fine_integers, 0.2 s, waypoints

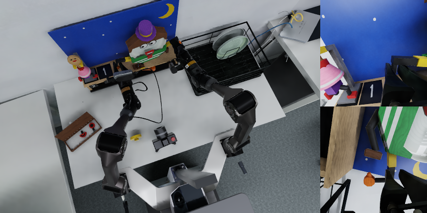R 537 -167 233, 98 21 -3, -3 27 96, 23. L 525 124 220, 100 5 4, 6 -95 -29, 22. Camera 23 72 1080, 26 -8 -96, -32 -95 0
53718,-16663,23270,8943,14787,11546,2273,52513,12442,21964,-20007,2442,-20715,2186

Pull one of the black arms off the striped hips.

53709,-16769,23195,8941,14755,11553,0,52452,12488,22027,-19992,2409,-20693,0
